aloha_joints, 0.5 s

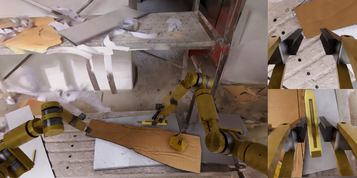R joints -37 96 113 -55 -3 96 -81, 588 -105 70, 11 35 -93, 99 -12 7, 24. L joints 28 69 -34 -101 -44 106 -41, 519 262 103, 38 -9 -92, -52 -85 -13, 36. Camera -43 3 935, 72 0 -69, -1 -100 -2
[0.488, 1.206, -0.595, -1.763, -0.766, 1.858, -0.708, 0.39, -0.651, 1.678, 1.980, -0.962, -0.054, 1.683, -1.407, 0.27]

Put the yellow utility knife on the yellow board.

[0.488, 1.206, -0.595, -1.763, -0.766, 1.858, -0.708, 0.41, -1.010, 1.819, 1.763, -1.640, -0.014, 1.931, -1.163, 0.14]
